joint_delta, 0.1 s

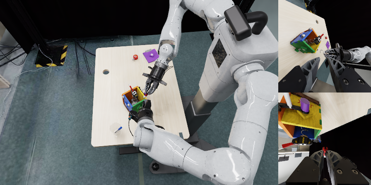R joints -27 -23 -19 -127 -114 -1 14, 342 -24 210, 50 71 -50, -78 62 9, 7. L joints 0 -33 31 -95 -123 39 -28, 365 52 241, -7 -88 -48, -27 -44 86, 22. Camera 428 470 1071, -4 -50 -86, -100 9 0

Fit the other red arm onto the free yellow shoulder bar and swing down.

R497492498502488504507493 L500500500500500500500499
